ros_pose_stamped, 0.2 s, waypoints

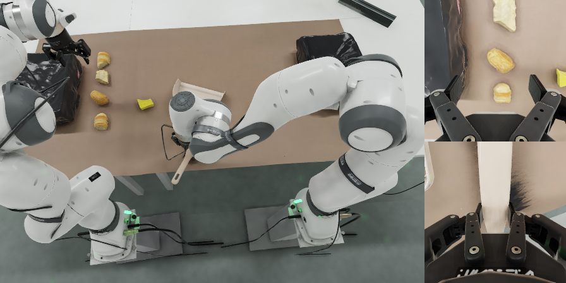R 216 73 53, 0 0 -100, -43 -90 0, 39. L 548 495 202, 0 0 -100, 7 -100 0, 86. Camera -167 13 974, 41 -2 -91, -7 -100 0
right_pose: {position: {x: 0.2160, y: 0.0734, z: 0.0527}, orientation: {x: -0.976, y: 0.219, z: 0.001, w: 0.001}}
right_gripper: {position: 0.0388}
left_pose: {position: {x: 0.5477, y: 0.4954, z: 0.2020}, orientation: {x: -0.999, y: -0.035, z: 0.002, w: 0.000}}
left_gripper: {position: 0.0863}

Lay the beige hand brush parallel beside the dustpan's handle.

right_gripper: {position: 0.0526}
left_pose: {position: {x: 0.5477, y: 0.4954, z: 0.2019}, orientation: {x: -0.999, y: -0.035, z: 0.002, w: 0.000}}
left_gripper: {position: 0.0865}
